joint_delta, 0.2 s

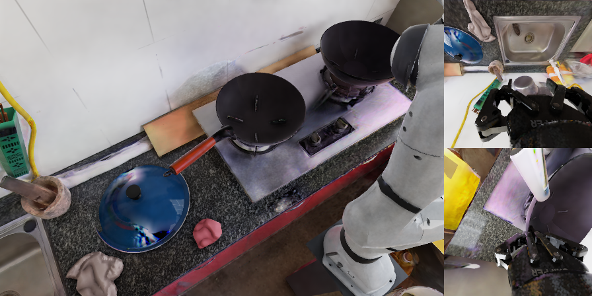R joints -23 28 -44 -99 40 111 -31, 372 -975 231, 26 17 -95, 76 57 32, 5. L joints 0 -63 11 -159 7 125 3, 349 511 412, 48 0 -88, 0 100 0, 88. Camera 51 -23 971, 42 -26 -87, -53 -85 0

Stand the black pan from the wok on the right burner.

R498501501496502498499496
